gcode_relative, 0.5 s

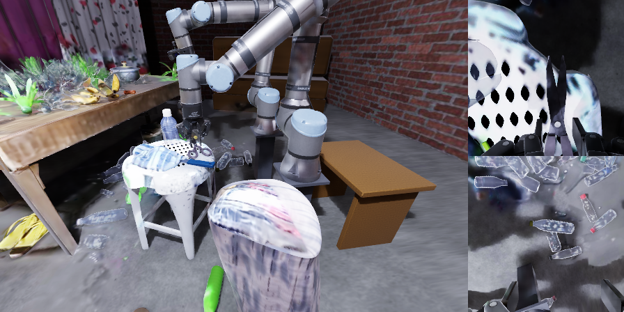R 384 -348 627, -26 -14 -96, -24 -95 20, 88. L 397 85 437, -1 0 -100, -97 -23 0, 35. Camera 353 847 778, -13 -87 -47, -99 15 0

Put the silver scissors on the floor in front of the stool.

T2 G91 G1 X0.0 Y0.0 Z-2.0 A0.0 B0.0 C0.0 S35.7
